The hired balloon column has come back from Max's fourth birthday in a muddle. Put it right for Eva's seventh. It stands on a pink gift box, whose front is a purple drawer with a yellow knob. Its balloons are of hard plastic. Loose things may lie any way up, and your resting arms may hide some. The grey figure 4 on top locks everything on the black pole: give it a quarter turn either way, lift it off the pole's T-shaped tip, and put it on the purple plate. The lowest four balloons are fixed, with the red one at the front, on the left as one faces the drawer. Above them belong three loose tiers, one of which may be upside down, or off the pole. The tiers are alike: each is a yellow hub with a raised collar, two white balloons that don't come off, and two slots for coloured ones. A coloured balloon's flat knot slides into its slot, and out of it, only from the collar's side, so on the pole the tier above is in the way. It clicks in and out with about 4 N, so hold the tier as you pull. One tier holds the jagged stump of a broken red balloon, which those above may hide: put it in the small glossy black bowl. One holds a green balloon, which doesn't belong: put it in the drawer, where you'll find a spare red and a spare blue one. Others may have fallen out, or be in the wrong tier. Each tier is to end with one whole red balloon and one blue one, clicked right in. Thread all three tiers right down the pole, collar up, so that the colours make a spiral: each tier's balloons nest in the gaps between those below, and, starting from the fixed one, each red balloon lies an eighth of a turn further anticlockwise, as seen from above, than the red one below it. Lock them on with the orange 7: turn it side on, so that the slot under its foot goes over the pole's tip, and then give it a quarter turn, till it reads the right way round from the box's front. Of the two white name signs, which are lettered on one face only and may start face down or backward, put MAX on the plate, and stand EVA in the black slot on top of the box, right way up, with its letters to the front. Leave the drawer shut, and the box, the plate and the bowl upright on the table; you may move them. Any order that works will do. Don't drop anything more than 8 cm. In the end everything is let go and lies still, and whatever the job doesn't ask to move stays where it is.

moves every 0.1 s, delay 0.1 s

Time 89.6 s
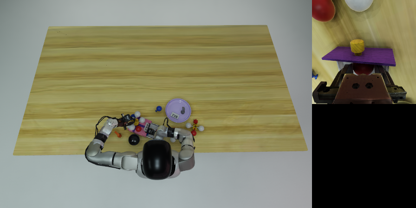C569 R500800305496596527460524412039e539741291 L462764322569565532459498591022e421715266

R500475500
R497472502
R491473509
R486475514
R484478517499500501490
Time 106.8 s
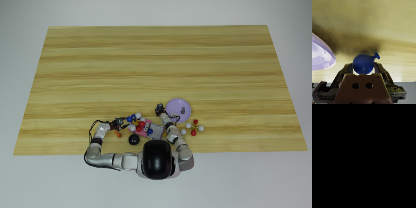C569 R501801354477569569404497472039e524739291 L452765319573556539459490591036e420717262

R500498499
R500497498
R500494496499499500490e532510499
R500492495499498500490e537511498
R494488491500495501490
R486487491500494502490
R491489487501491502490
R489491481500487502490
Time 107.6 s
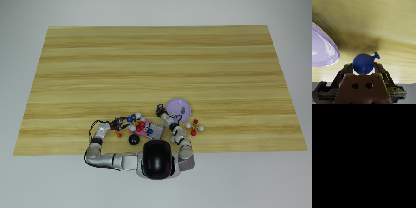C569 R502799352476570567405499467039e535742289 L452765319573556539459490591036e420717262

R487493473500482502490
R483493469500478502490
R486500473500481503490
R488505480501485503490
R493507490501492503490
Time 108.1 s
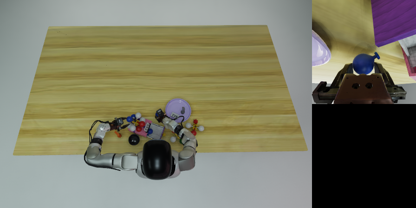C569 R499799340460571558417498445039e545743287 L452765319573556539459490591036e420717262

R497506497502497502490
R500504501501500501520
R499500501501500501520
R499500499500500501517
hold
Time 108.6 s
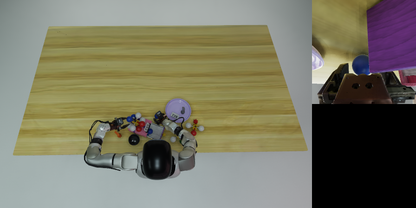C569 R498802339457570556420498440057e544744286 L452765319573556539459490591036e420717262

R499498501
R499498501
R499498501
R499498501
R499498501
hold
